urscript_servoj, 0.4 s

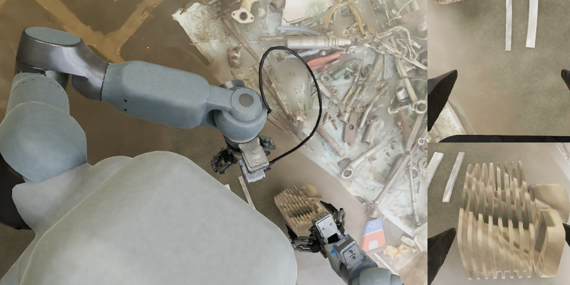R joints -81 46 3 90 -1 -1 -37, 242 -156 61, 22 62 -75, 94 -34 -1, 101. L joints 38 -55 39 -106 37 31 75, 240 29 142, -11 -18 -98, -86 51 0, 100. Camera 78 -5 1373, 13 10 -99, 60 -80 0
servoj([-1.4170, 0.7973, 0.0593, 1.5687, -0.0089, -0.0091, -0.6412]) # right
rq_move(0) # right
servoj([0.6575, -0.9612, 0.6741, -1.8489, 0.6389, 0.5436, 1.3156]) # left
rq_move(3) # left

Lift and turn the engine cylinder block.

servoj([-1.4142, 0.8009, 0.0582, 1.5620, -0.0143, -0.0008, -0.6376]) # right
rq_move(112) # right
rq_move(0) # left
